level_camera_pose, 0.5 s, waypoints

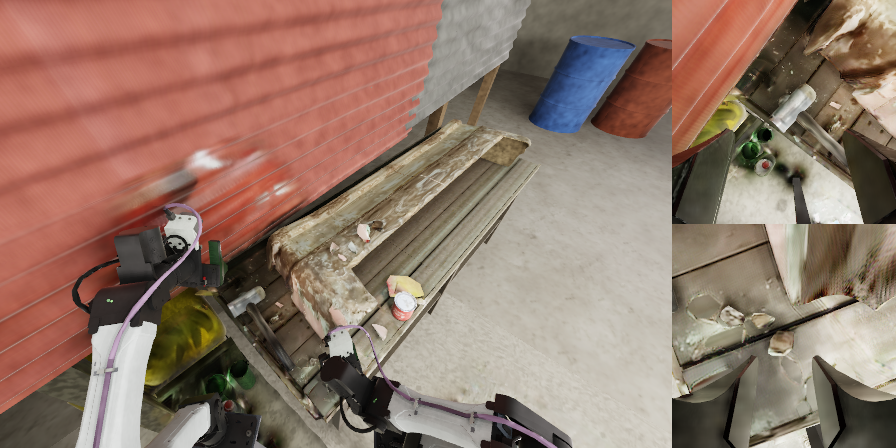R 12 815 254, -32 61 73, 91 -1 41, 44. L -307 546 391, 8 53 84, 100 0 -10, 87. Camera 869, 1 71 70, 100 -1 0
R503704314468561573591499541044 L423637348508553584600500490087

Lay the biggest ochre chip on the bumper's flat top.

R500712317466561572590500543045 L423636348508553584600500490087
